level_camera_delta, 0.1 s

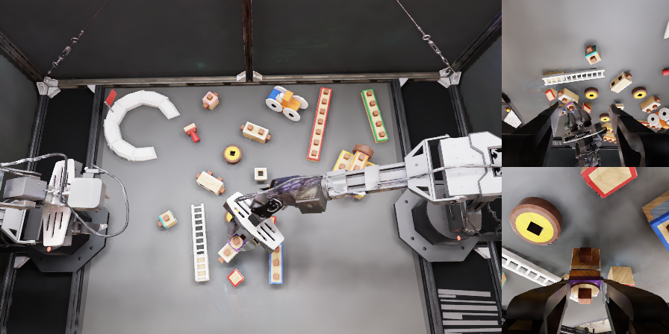R -39 864 96, -36 88 -31, 71 4 -71, 30. L -293 689 137, 44 90 0, -3 1 100, 51. Camera 925, -1 95 31, 100 1 0

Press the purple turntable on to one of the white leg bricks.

R501508500500500499470 L500500500500500500501
